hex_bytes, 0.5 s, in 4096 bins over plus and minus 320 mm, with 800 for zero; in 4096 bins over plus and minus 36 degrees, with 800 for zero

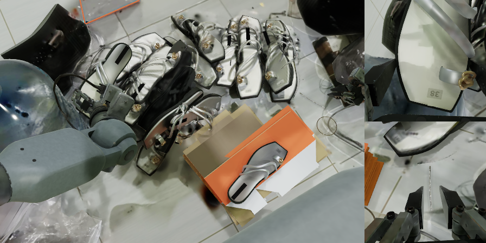R 494 1078 478, -49 81 33, 56 1 83, 21. L -250 920 390, -36 68 64, 77 60 -20, 86. Camera 1191, 0 94 33, 100 0 0

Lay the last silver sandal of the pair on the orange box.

800800800800800800C7B80E7FE7F67FE8067FF605
